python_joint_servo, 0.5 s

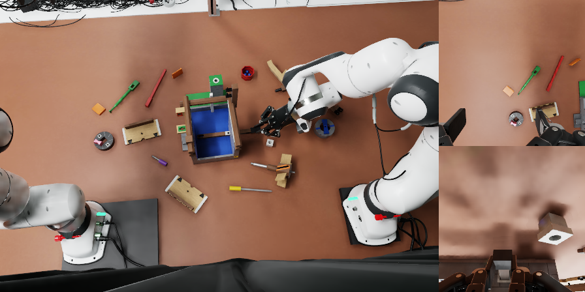R joints 25 18 15 -143 105 147 23, 320 -150 44, -5 70 -71, -100 -8 -1, 24. L joints 2 1 -3 -87 0 91 2, 574 522 498, 6 -2 -100, -3 -100 1, 88. Camera -165 28 1171, 35 -1 -94, -6 -100 -1
right.servo_j([0.430, 0.316, 0.254, -2.489, 1.828, 2.560, 0.407])
right.gripper.move(0.024)
left.servo_j([0.042, 0.012, -0.056, -1.512, -0.005, 1.580, 0.030])
left.gripper.move(0.088)

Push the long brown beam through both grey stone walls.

right.servo_j([0.431, 0.327, 0.255, -2.474, 1.817, 2.558, 0.430])
right.gripper.move(0.000)
